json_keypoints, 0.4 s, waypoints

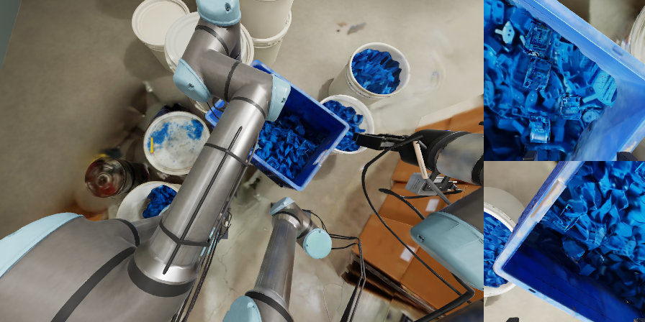R 379 -289 927, 47 1 -88, 1 100 2, 87. L 586 120 806, 11 -1 -99, 6 100 0, 63. Camera 248 74 1308, 13 1 -99, 2 -100 -1
{"right": {"points": [322.3, -290.4, 1032.6, 378.2, -342.7, 925.8, 379.3, -235.7, 927.6]}, "left": {"points": [573.8, 121.4, 925.2, 589.0, 162.1, 805.8, 583.7, 78.8, 805.9]}}

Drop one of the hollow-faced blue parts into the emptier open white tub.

{"left": {"points": [693.4, 44.9, 811.3, 685.6, 87.4, 691.8, 678.7, 4.1, 691.8]}}
